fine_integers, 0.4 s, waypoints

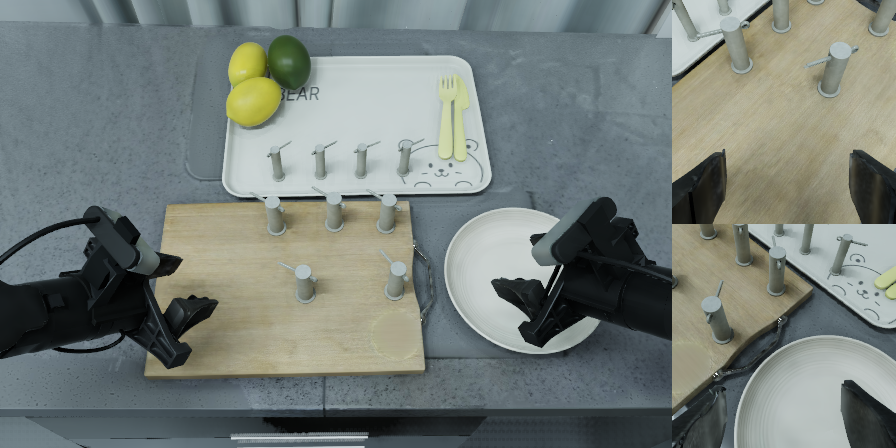R 291 -169 145, 53 53 -66, 74 -67 7, 59. L 267 176 127, 49 -53 -69, -73 -68 1, 59. Camera 5 11 705, 51 2 -86, 3 -100 -1
29139,-16877,14520,-23935,-11050,-11173,5884,26705,17579,12735,24130,-10462,10224,5887

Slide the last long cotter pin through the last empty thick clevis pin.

28908,-16747,13454,-23807,-10759,-10561,5975,27666,18082,13904,24254,-9902,10834,6014
